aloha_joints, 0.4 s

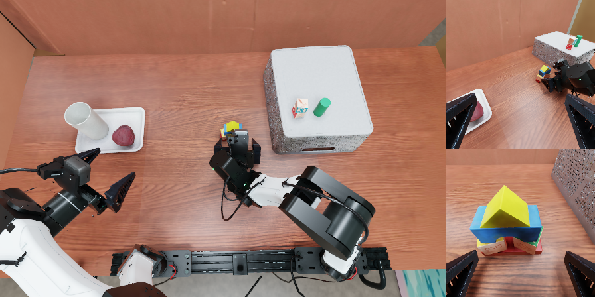R joints 51 116 48 24 44 32, 364 4 36, 87 -4 -49, -4 -100 1, 99. L joints 57 65 59 -86 72 93, 220 292 281, 79 -53 -31, -56 -83 -1, 100. Camera 68 37 784, 35 2 -94, -2 -100 -3
[0.989, 1.140, 1.028, -1.497, 1.256, 1.628, 0.99, 0.896, 2.017, 0.842, 0.426, 0.760, 0.563, 0.99]

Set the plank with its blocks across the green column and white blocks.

[0.989, 1.140, 1.028, -1.497, 1.256, 1.628, 1.00, 0.853, 2.130, 0.927, 0.493, 0.703, 0.491, 1.00]
